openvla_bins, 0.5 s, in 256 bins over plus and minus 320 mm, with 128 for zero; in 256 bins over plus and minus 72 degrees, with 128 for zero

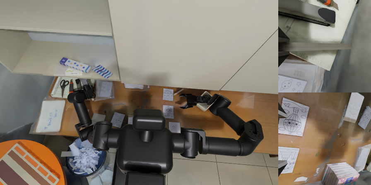R 323 72 1164, -66 13 74, -2 -99 16, 74. L -427 -37 1275, -26 -16 95, 92 -34 19, 17. Camera 1209, 2 -51 -86

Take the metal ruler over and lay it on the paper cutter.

128 128 128 128 128 128 178 120 130 135 126 127 127 85
